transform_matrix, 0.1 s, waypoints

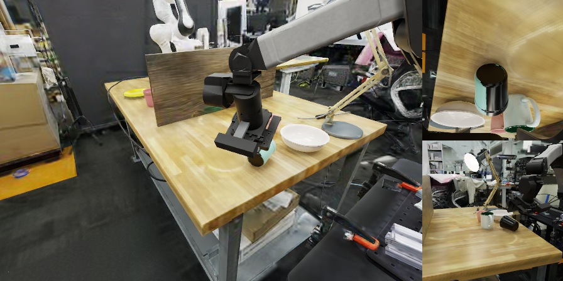R 438 92 121, 19 -43 -88, 92 39 1, 64. Camera 94 503 387, 71 -50 -50, -58 -81 -2
matrix: -0.344 0.919 0.192 0.438 0.813 0.394 -0.428 0.092 -0.469 0.009 -0.883 0.121; gripper: 0.064

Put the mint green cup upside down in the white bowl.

matrix: -0.346 0.920 0.185 0.438 0.812 0.393 -0.432 0.093 -0.470 0.001 -0.882 0.075; gripper: 0.074
